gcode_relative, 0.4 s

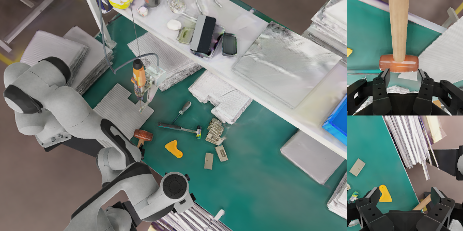R 327 -315 310, -1 2 -100, -100 5 1, 85. L 283 -37 96, 50 44 -74, -67 75 0, 47. Camera 325 -323 1369, 16 23 -96, 83 -56 0

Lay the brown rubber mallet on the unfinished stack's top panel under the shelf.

T2 G91 G1 X1.5 Y-5.3 Z-9.5 A0.7 B-0.6 C-1.2 S47.0
